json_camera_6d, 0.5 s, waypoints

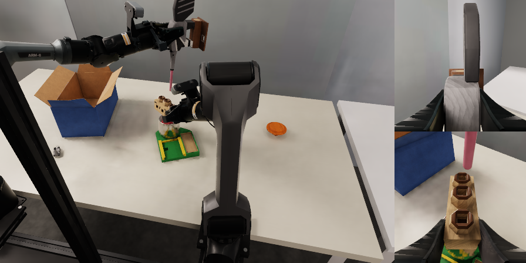R -75 -64 877, -61 -3 79, 76 -31 57, 36. L -58 -283 748, 89 -36 27, 44 57 -69, 34. Camera 630, 1 -77 -64
{"right": {"position": [-0.075, -0.064, 0.877], "rotation": [-0.230, -0.949, -0.215, 0.760, -0.313, 0.570], "gripper": 0.036}, "left": {"position": [-0.058, -0.283, 0.748], "rotation": [-0.094, -0.740, -0.666, 0.440, 0.569, -0.695], "gripper": 0.034}}

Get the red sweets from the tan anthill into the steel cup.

{"right": {"position": [-0.087, -0.074, 0.887], "rotation": [-0.228, -0.949, -0.217, 0.760, -0.313, 0.570], "gripper": 0.000}, "left": {"position": [-0.060, -0.279, 0.753], "rotation": [-0.086, -0.744, -0.663, 0.445, 0.567, -0.694], "gripper": 0.000}}
